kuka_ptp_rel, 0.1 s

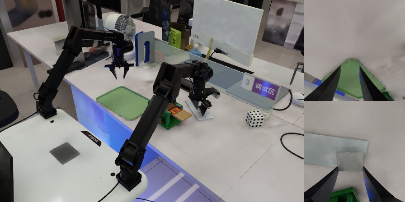R joints 5 139 125 -66 5 30, 508 -265 41, 14 -6 -99, -42 -91 0, 55. L joints -6 130 115 -74 0 -55, 442 252 62, -1 -1 -100, 75 -66 0, 40. Camera -377 -765 754, 61 57 -55, 68 -73 0

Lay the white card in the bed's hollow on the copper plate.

R: PTP_REL {A1 0.03, A2 0.00, A3 -0.05, A4 0.05, A5 0.01, A6 0.03}
R: GRIP(14.2)
L: GRIP(41.0)
